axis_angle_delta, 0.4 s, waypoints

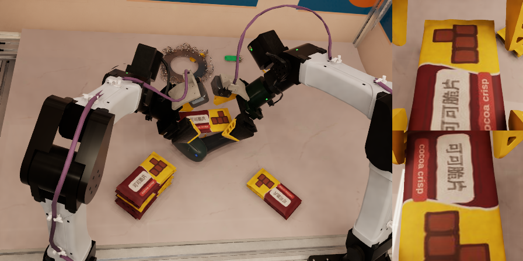R 337 -27 142, -7 65 -75, 100 7 -4, 92. L 324 48 147, 8 -80 -59, -99 -12 2, 66. Camera -239 205 887, 58 -18 -80, -10 -98 14

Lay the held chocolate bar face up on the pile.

right position: -0.8 0.5 0.6; rotation: 0.70 -0.16 0.70 1.6; gripper: 9.3
left position: 0.0 0.0 0.0; gripper: 2.4
